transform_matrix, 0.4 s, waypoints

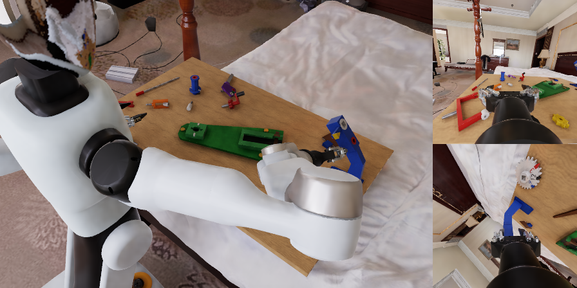R 583 -368 252, 91 -12 -39, -19 72 -67, 53. L 340 286 198, 99 -3 -13, -2 -100 9, 101. Camera -198 -616 1003, 52 49 -70, 69 -72 0
right matrix: -0.360 -0.193 0.913 0.583 -0.683 0.720 -0.118 -0.368 -0.635 -0.666 -0.392 0.252; gripper: 0.053
left matrix: 0.131 -0.021 0.991 0.340 0.091 -0.995 -0.033 0.286 0.987 0.095 -0.128 0.198; gripper: 0.101

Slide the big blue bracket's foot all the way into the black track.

right matrix: -0.414 -0.102 0.904 0.595 -0.677 0.699 -0.231 -0.365 -0.608 -0.708 -0.359 0.265; gripper: 0.054
